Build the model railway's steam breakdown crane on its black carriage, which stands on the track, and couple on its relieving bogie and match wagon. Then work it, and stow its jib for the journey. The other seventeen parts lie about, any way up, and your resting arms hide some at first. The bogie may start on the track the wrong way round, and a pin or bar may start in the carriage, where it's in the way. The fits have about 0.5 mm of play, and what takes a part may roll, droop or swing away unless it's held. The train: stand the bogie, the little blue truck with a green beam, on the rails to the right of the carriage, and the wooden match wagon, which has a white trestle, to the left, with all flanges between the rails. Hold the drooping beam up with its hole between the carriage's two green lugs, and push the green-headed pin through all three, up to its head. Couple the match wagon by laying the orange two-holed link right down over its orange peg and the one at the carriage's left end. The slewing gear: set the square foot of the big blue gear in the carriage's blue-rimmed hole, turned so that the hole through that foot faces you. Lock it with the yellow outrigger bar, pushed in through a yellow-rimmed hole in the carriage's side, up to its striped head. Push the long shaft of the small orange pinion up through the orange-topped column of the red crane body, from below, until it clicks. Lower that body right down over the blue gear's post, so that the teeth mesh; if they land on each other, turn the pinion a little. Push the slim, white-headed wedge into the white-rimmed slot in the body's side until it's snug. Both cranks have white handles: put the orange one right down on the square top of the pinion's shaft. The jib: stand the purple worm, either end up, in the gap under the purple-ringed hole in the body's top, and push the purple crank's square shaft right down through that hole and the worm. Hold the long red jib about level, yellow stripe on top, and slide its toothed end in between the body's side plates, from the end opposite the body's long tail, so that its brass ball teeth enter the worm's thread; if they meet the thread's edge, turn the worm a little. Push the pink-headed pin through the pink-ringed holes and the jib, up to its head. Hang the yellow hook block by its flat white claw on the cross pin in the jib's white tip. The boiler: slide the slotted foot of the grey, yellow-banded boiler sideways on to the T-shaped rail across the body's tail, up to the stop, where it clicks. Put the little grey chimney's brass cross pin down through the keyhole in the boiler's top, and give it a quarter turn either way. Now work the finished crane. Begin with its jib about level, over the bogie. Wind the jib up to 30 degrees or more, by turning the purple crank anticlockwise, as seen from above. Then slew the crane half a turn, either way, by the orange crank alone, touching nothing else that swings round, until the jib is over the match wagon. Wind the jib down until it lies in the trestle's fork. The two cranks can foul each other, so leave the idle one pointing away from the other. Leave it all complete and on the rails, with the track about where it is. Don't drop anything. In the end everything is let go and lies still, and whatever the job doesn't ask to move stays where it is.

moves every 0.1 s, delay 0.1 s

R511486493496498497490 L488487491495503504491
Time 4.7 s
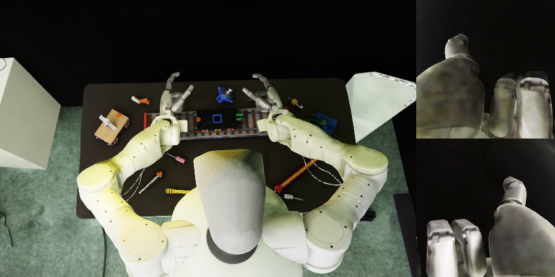C571 R533775394412492548462449422095e614731300 L474773397577481561452545576095e410737289

R522472486493495495490 L476473483491506508490
R523477490496497496487 L474478487494504506486
R515490493498499498492 L484491491497502503491
R510496493498499499500 L489497492498501502500
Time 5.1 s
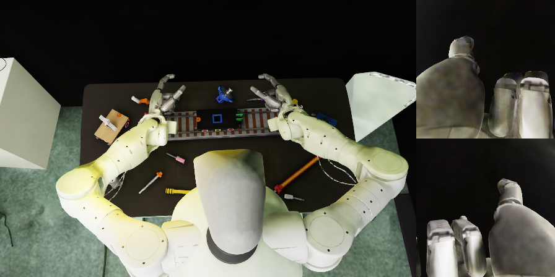C571 R541767390410500544463446424076e621723296 L466766391582492557453548574076e401728283

R510495494499499499500 L488496492498501502500
R510495494499499498500 L489496492498502502500
R510495494498499498500 L489495492498502502500
R510494494 L489495492
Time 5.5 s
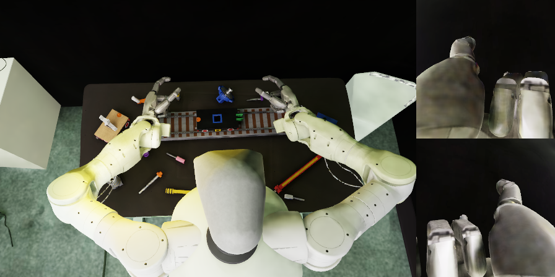C571 R545765388410503543463445425076e624721292 L462764387583496555454549574076e398725279

R508495495499499499500 L491497494499501501500
R508497495499498499490 L491498494498501502490
R509497494499499499490 L489497492498501502490
R510496493498499499500 L488497492498501501500
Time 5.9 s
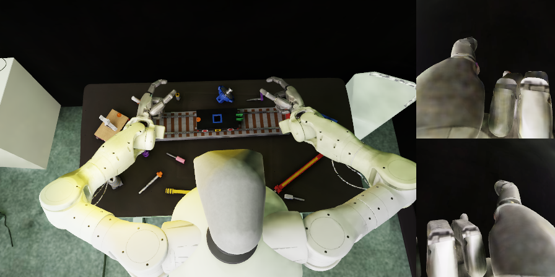C571 R549764386409505541463445425066e627718289 L458762384584499554454550573065e395722275

R511496493 L488498492498501501500
R511496494499499499500 L488498492498501502500
R510497493 L488498491498501502500
R510496493499499499500 L488497491498502502500
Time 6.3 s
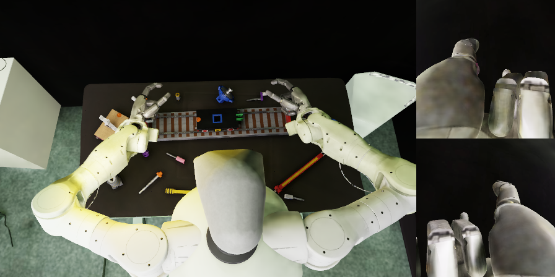C571 R553762383408507540464444426066e629716285 L453761380585503553454551572065e392720270

R508497495 L491498494
R509498495499499499489 L491499494499501501489
R510498493498499499489 L490500492498501501489
R511498493498499499500 L488500491498501502500
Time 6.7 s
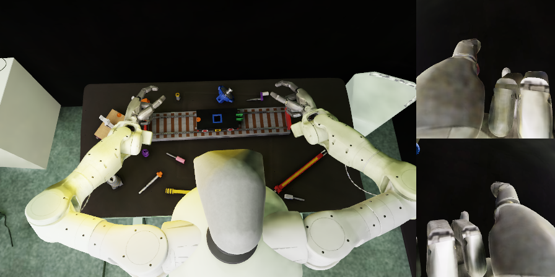C571 R557761381408509538464443426055e631714281 L449761377586505551454552572054e390717266

R511498494498499498500 L488500491498502502500
R510498494 L488500492498502502500
R509498494499499499500 L489500492498501502500
R509499494 L490500493
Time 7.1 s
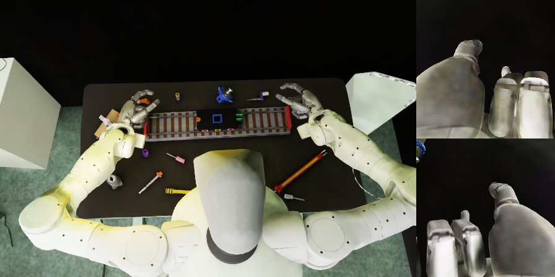C571 R561760378408511537464442427055e633713278 L444761373587509549454553571054e389716262

R508498494499499499500 L491500494498501501500
R505499496 L495500496
R505501497499499499495 L495501496499501501500
R506502496498499499495 L495503495498502502500
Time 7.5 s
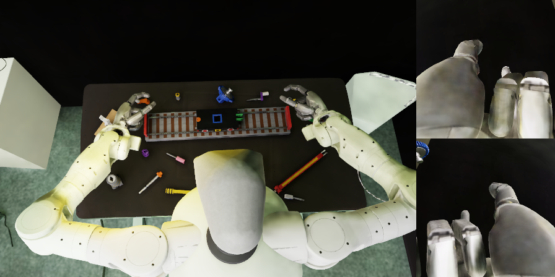C571 R564760376407513535464442427053e634712275 L442761371587511547455554571054e388715259

R506502497498499499500 L494504496498501502500
R505502497499499499500 L495503497498501502500
R505503497499499499500 L496503496
R504502497498499499500 L496503497499501501500
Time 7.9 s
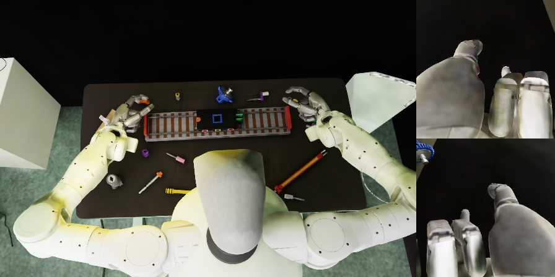C571 R566761375407515534464441428051e635711273 L440762370588515546454555570054e388714257

R504502497 L496503497499501501500
R503501498499499499500 L496502497498501501500
R503501498 L497502498
R503501498 L497502498499501501500
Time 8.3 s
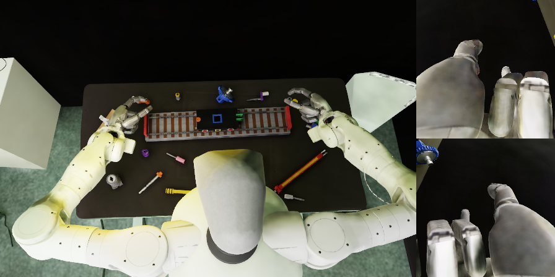C571 R568761374407517532464440429051e635711273 L438763369588516544455556569054e387714256

R503501498499499499500 L497502498
R502502498 L497502498499501501500
R503501498 L498502498
R503501498 L497502498499500501500
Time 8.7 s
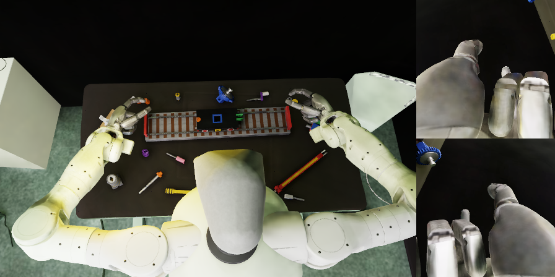C571 R569762374407518532464439429051e635711272 L437764368589518543455556569054e387714255

R503501498499499499500 L497502498
R502502498 L498502498499501501500
R503501499 L498502498
R503501498499500499500 L497502498499501501500
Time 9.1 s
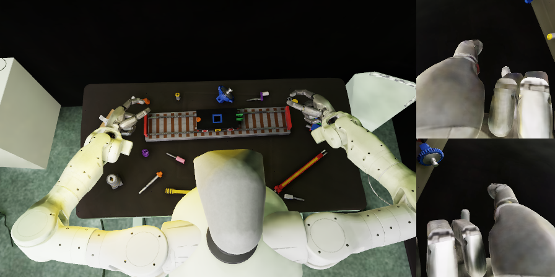C571 R570762373407519531464439429051e636711271 L436765367589519542455557569054e387713255

R502501498 L498501498
hold
hold
hold
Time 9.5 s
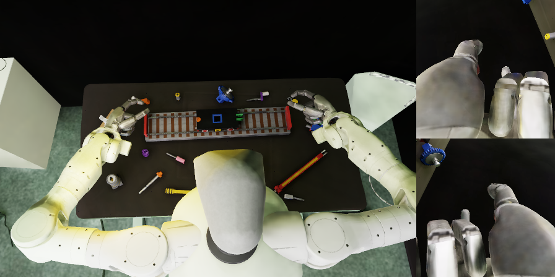C571 R571763373407520531464439430051e636710270 L436765367589520541455557569054e387713255

hold
R506496499502498493500
R513491498505496486500
R515495499504497489495
R514502499502498493495
R514505498502498494500
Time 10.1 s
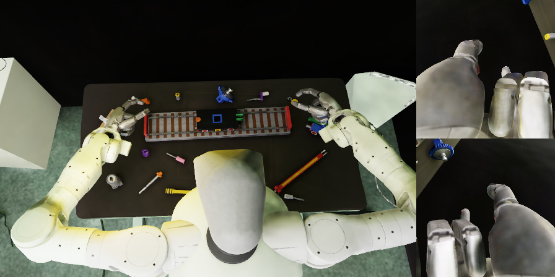C571 R576761372410533528458449425045e636709268 L436765367589520541455557569054e387713254

R514504498502499494500
R513504498502499494500
R512504498502499495500
R511505499502499496500
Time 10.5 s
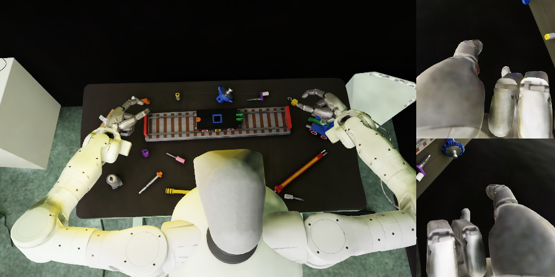C571 R582763372412539527456456422045e637709266 L436765367589520541455557569054e387713254

R512507499501499496500
R512508498501499496500
R512507498502499496500
R512507498502499496500
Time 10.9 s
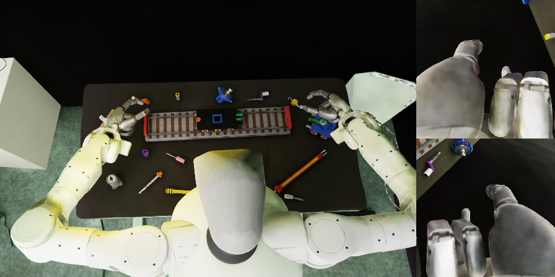C571 R587766371414544527455460420045e637709265 L436765367589520541455557569054e387713254

R512507498501499496500
R512507498501499496500
R510506499501499497500
R510507499501499497494
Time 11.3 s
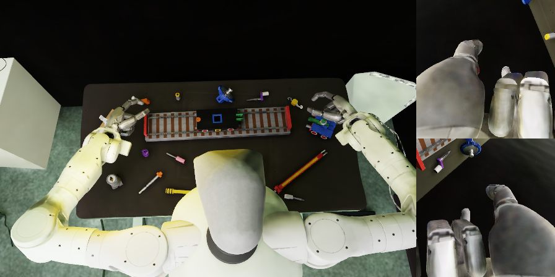C571 R592769371416548527454464419045e637709264 L436765367589520541455557569054e387713254

R510508499501499497494
R511508498501499497500
R511508498501499497500
R511509498501499496500
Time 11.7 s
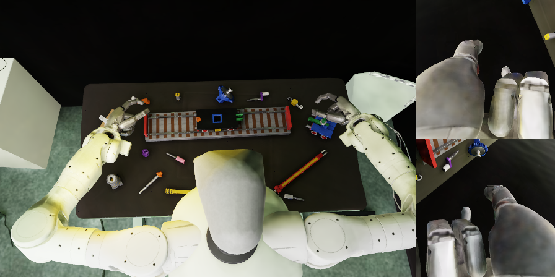C571 R596772370418551526453468418039e637709264 L436765367589520541455557569054e387713254

R511509499501499496500
R511508499502500497500
R509506499502500498500
R509507499501499497500
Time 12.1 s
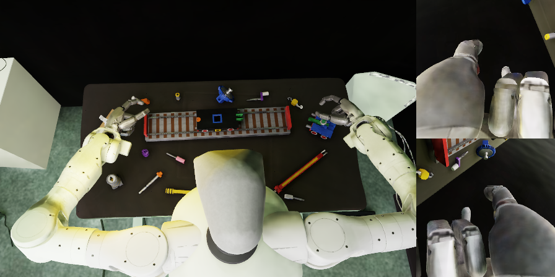C571 R601775370421554527453472416039e637710265 L436765367589520541455557569054e387713254

R510509499501499496500
R510510499501499496500
R510509499501499496500
R510509499502499497500
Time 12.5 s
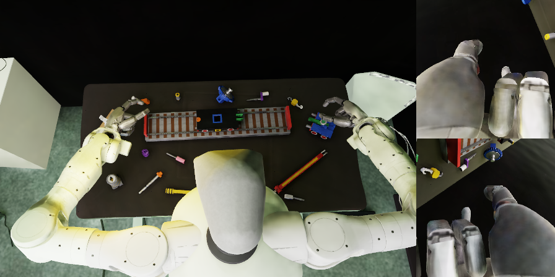C571 R605779369424559526452476415039e637710265 L436765367589520541455557569054e387713254

R510509499502499497500
R510510499501499496500
R508508500501499497500
R508508500501499497494
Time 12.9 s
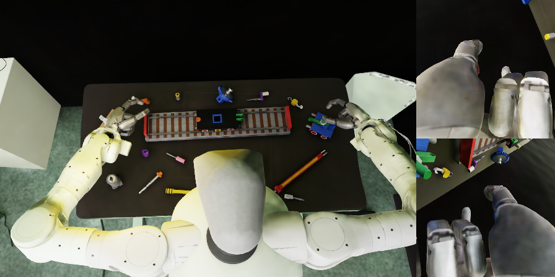C571 R609783369426562527453480414039e637711266 L436765367589520541455557569054e387713254

R508510500502499496494
R508510500502499495500
R508510499501499495500
R507509500501499496500
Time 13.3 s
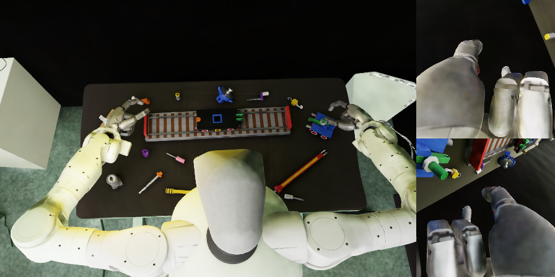C571 R613787369430566527453486413033e636711268 L436765367589520541455557569054e387713254

R506508500502499497500
R505507500502499497500
R505507500
R505506500501500498500
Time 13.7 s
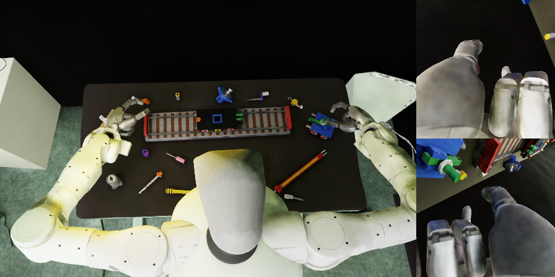C571 R615790369432568528454489412033e636712269 L436765367589520541455557569054e387713254

R503504500
R501504500501499498500
R501505501501499497500
R501505501501499497500
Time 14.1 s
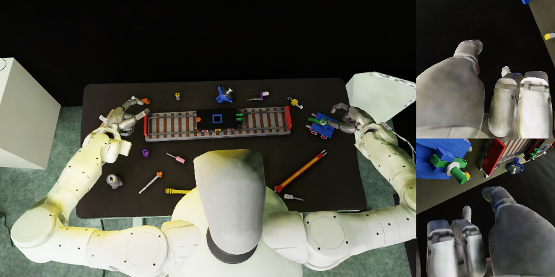C571 R616792369434570528454492412033e636713270 L436765367589520541455557569054e387713254

R501505500501499497500
R501504500501500497500
R501504501
R501504501501499498500
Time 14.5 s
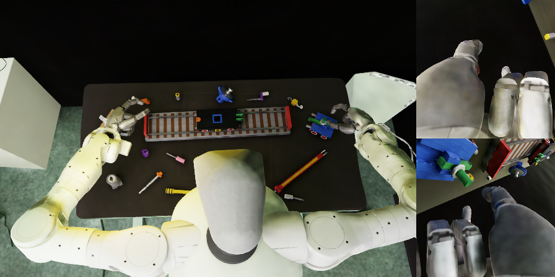C571 R617794369437572529454495411033e636713271 L436765367589520541455557569054e387713254

R500503501
R500503500501500498500
R501503500
R501504500501499498500
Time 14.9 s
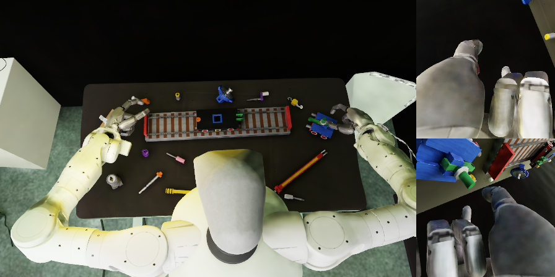C571 R617795369438573529454497411033e635713271 L436765367589520541455557569054e387713254

R501504501
R500503501501500498500
R500503501501500498500
R501503500500499498500
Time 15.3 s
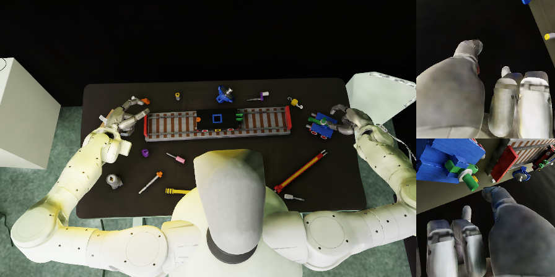C571 R618797370440574530455500411033e635714272 L436765367589520541455557569054e387713254

R500503500
hold
hold
hold
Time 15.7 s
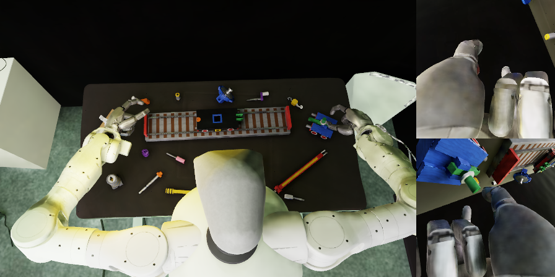C571 R618798370441575529456500410033e635714272 L436765367589520541455557569054e387713254

hold
R500501501
R499502501
R498503501500501499500
R498503501
R498503501
